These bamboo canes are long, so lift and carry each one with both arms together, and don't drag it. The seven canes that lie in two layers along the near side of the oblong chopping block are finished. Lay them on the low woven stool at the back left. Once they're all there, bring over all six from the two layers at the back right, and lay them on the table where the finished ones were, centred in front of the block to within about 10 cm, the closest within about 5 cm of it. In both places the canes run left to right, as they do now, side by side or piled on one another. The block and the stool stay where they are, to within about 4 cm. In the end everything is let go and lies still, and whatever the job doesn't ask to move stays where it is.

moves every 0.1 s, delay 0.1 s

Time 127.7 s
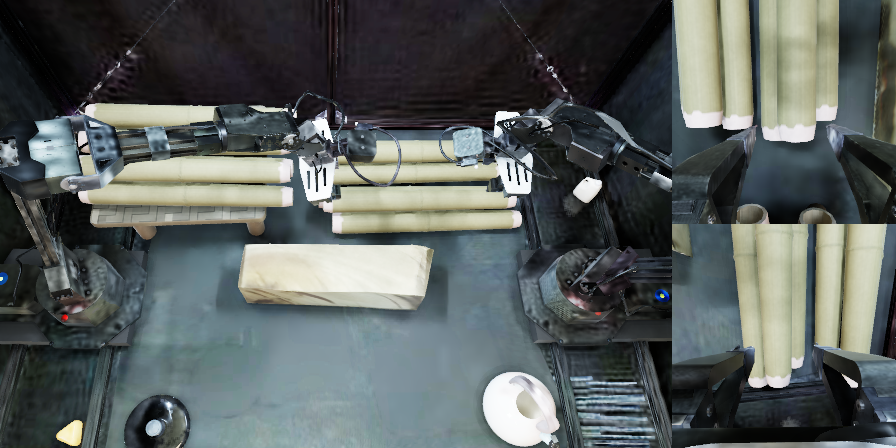C563 R578706373488598517502517401048 L507711373539591513505512401055

R513545497495500495500 L520515500502502496500
R505532496495499495500 L513499499502502495500
R504524494494499495500 L510490498502502496500
R503519493494499496500 L508486496502502496500
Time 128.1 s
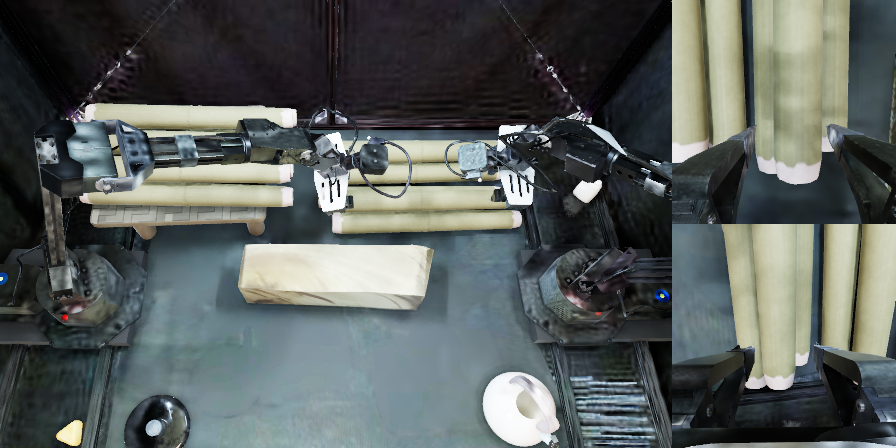C563 R581713374488598518502518402048 L511718374539591513505512401055

R503518493494499496500 L507486496502502497500
R502517493494499496500 L507486497502502496500
R502517493494499496500 L507486496502502496500
R502513494495500497500 L507486496501502496500
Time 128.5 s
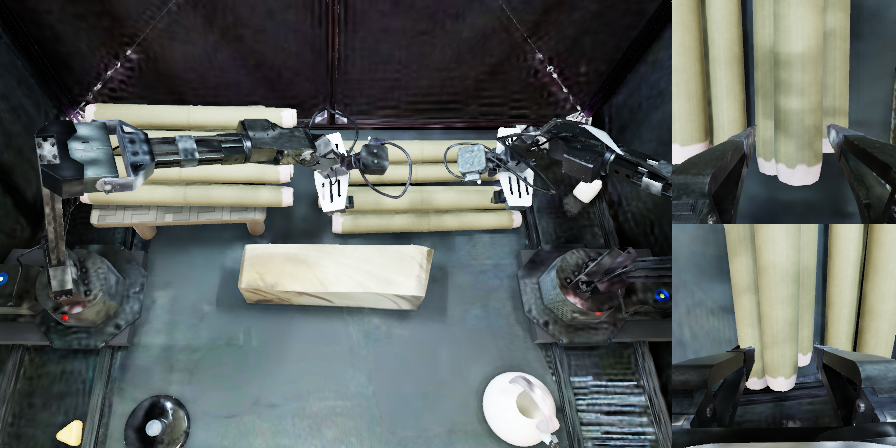C563 R581715374490598515502515401048 L511717374540591514505513401055

R501508496497500498500 L505487497501501497500
R500503498 L503488500
R500501498 L503491500
R499501499 L502495500
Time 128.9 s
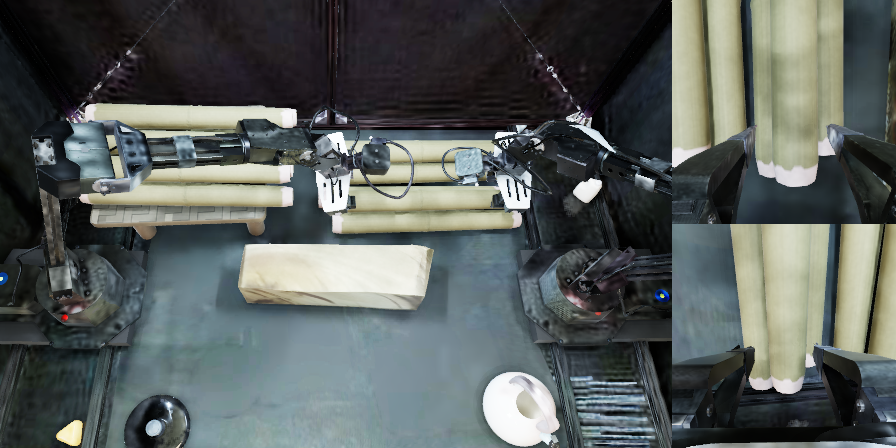C563 R582717373492599513503513401048 L512715373542590514504513401055

L501498500
hold
hold
hold
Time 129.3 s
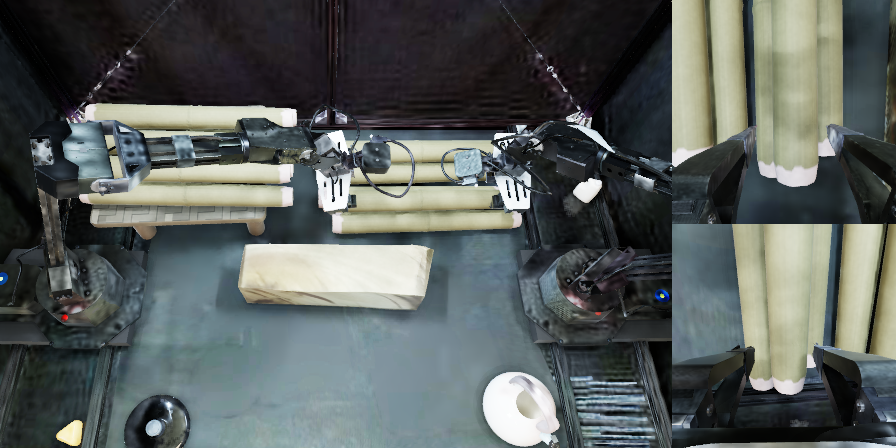C563 R581717373492599513503513401048 L513714373542589514504514401055

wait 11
R500505501 L499506500
R500510503 L499511499
R500518505 L498521499
R501523507 L496531497
